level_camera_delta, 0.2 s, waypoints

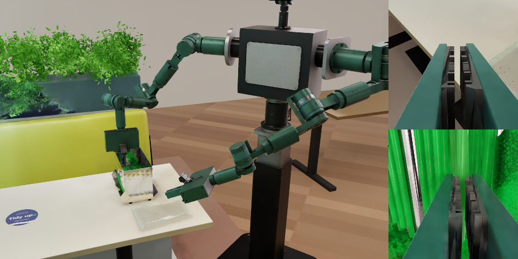R -329 782 1681, 0 100 -1, -94 0 -33, 5. L -84 686 1227, -86 45 25, 28 0 96, 5. Base. Camera 896, 0 34 94, 100 0 0

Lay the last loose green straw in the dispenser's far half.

R501503500501500500498 L500501500499500501499
